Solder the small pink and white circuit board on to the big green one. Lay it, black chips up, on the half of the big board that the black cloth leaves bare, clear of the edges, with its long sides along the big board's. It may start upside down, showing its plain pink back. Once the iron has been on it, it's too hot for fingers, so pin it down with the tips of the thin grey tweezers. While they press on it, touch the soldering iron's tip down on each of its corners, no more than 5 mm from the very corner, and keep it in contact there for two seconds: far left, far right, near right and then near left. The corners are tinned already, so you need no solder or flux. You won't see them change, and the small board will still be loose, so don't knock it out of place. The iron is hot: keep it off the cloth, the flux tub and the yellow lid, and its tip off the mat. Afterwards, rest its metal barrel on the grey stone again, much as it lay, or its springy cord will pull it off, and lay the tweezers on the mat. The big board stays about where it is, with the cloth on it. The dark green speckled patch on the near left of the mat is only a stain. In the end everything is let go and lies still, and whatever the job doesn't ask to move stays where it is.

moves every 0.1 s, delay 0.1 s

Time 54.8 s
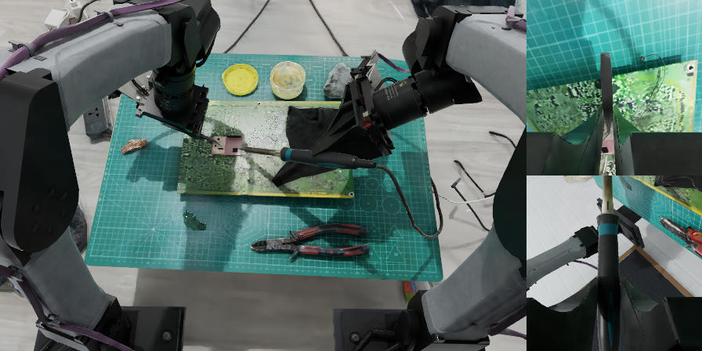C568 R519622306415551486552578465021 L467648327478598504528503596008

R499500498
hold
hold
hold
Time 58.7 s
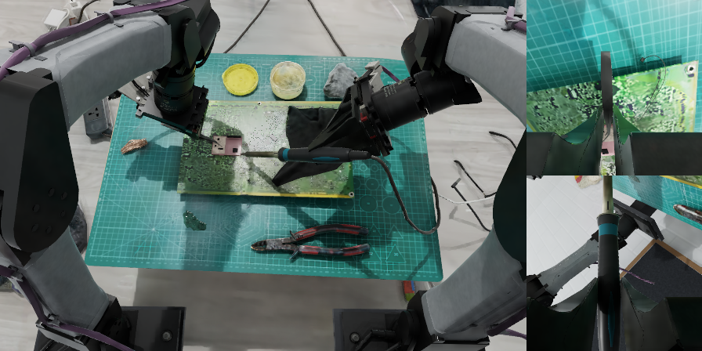C568 R518620307415550486549569447021 L467649327478598504529503596008

hold
hold
hold
hold
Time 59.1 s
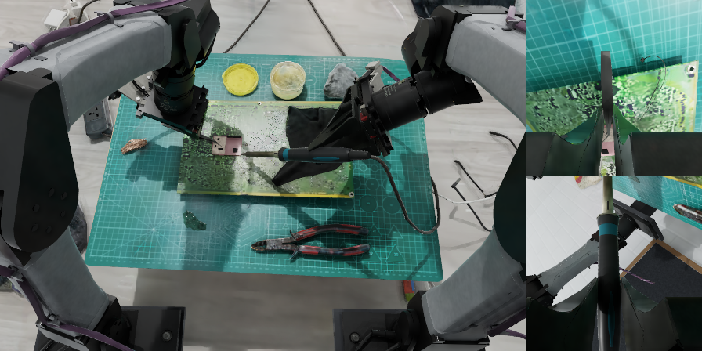C568 R518620307415550486550569447021 L467649327478598504529503596008

hold
hold
R500501500499500500490 L500501500
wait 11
R502503499509494502490
R504506497519488504490
R505508497525485505490
R505507498526484506490
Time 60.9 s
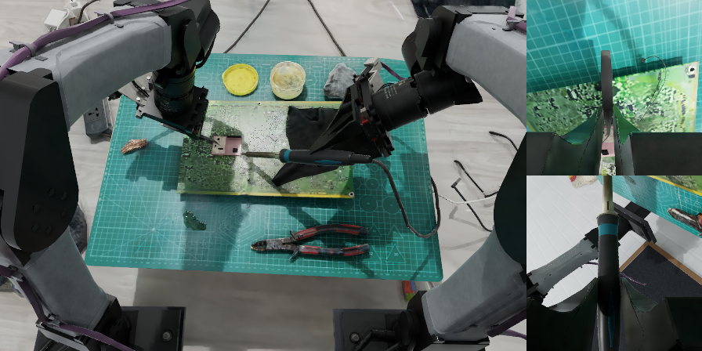C568 R518621306416552485552573456021 L467649327478598504529502596008

R502504499519488506490
R500501501513493506490
R498498502508496506490
R497496502505498506490
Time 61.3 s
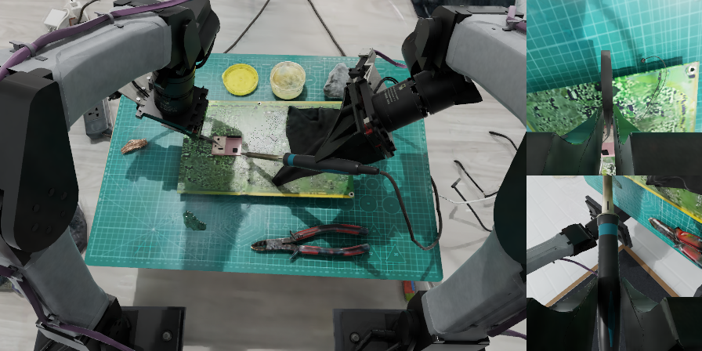C568 R520623305417554484556579474021 L467649327478598504529503596008

R496496502504499506490
R496495503503499505490
R496495502502500505490
R496495502502500505490
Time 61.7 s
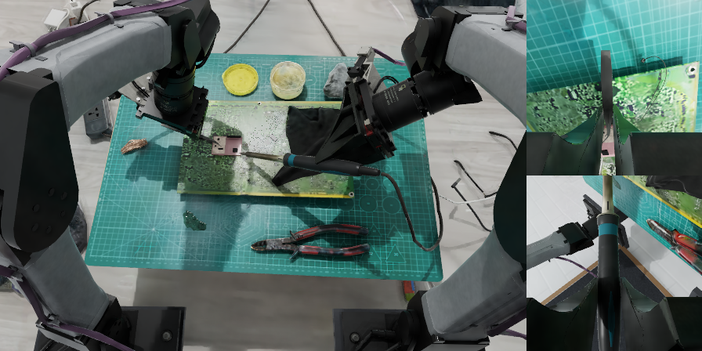C568 R520624305417553484556580477021 L467649327478598504529503596008

R497495502501501504490
R498496501
R499498501
hold
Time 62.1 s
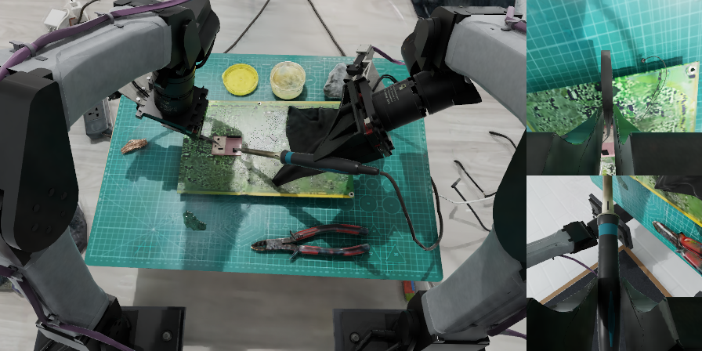C568 R519623305415550485552582478021 L467649327478598504529503596008

hold
R492502497502496499490
R485504494504492499490
R478506494508489500490
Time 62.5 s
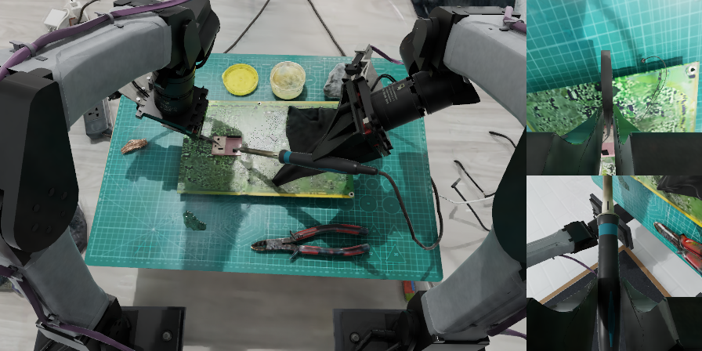C568 R518623305415550484552583480021 L467649327478598504529503596008

R477509497511488500490
R483509502512490500490
R490508504511493500490
R496505504504499499490
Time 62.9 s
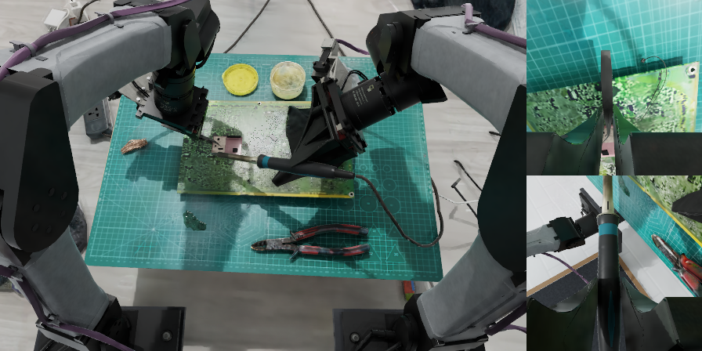C568 R510625305417552480553585497021 L467649327478598504529503596008

R498502502497502498490
R498499500490506496490
R497498500485509495490
R498498500488507496490
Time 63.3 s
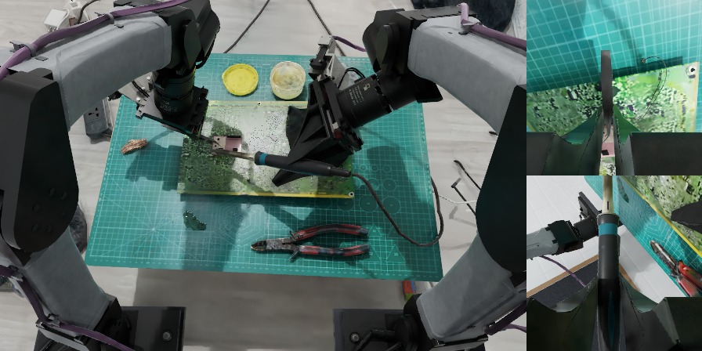C568 R510625306417552481553584496021 L467649327478598504529503596008

R498500500491505497490
R499500500495503497490
R499500499496502498490
R499501499497501498490
